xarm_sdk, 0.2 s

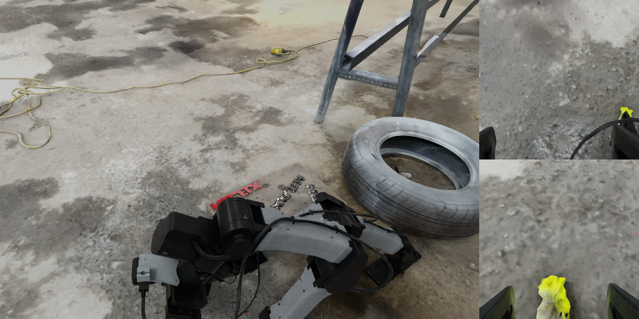R 264 377 64, 51 59 -62, 74 -67 -2, 65. L 91 458 310, 20 53 -83, 94 -35 0, 79. Camera -250 505 916, 66 -41 -63, -53 -85 0
right.set_servo_cartesian([263.6, 377.1, 63.7, -178.1, -51.3, 46.5])
right.set_gripper_position(565)
left.set_servo_cartesian([90.9, 457.8, 310.2, 179.7, -34.3, 69.6])
left.set_gripper_position(684)

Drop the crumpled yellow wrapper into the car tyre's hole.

right.set_servo_cartesian([259.2, 375.7, 57.8, -179.9, -51.1, 47.1])
right.set_gripper_position(570)
left.set_servo_cartesian([90.9, 457.7, 310.4, 179.7, -34.4, 69.5])
left.set_gripper_position(695)
